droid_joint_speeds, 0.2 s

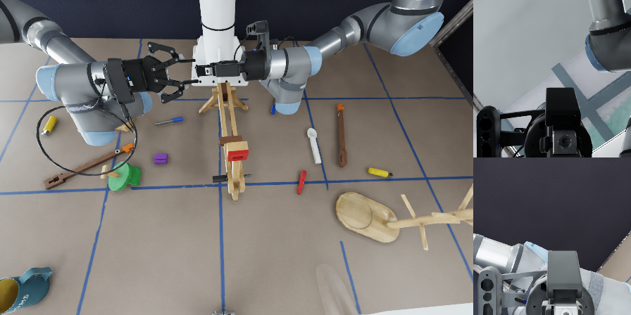R joints 40 -56 75 35 126 84, 397 -64 334, -16 99 -4, 60 6 -80, 45. L joints -26 -128 -79 -202 -98 19, 393 -44 332, 17 -98 4, -78 -16 -60, 30. Camera 807 5 703, -41 7 -91, 6 100 5

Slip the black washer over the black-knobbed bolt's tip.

[0.03, -0.03, 0.00, 0.04, 0.01, 0.03, 0.48, 0.00, 0.00, 0.00, 0.00, 0.00, 0.00, 1.00]
